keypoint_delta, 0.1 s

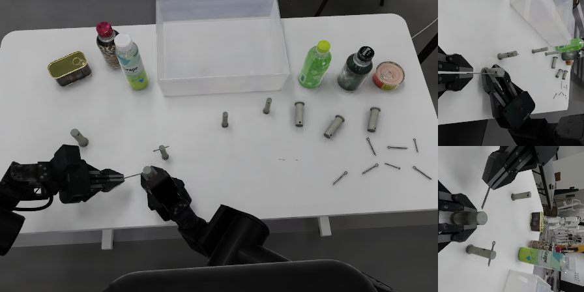R -163 818 255, -58 42 70, 77 0 64, 19. L -236 788 234, 73 64 22, 28 0 -96, 3. Camera 846, 0 93 38, 100 0 0

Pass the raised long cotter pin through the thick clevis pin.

R500501499516502512486502487 L502499502500501504502501496
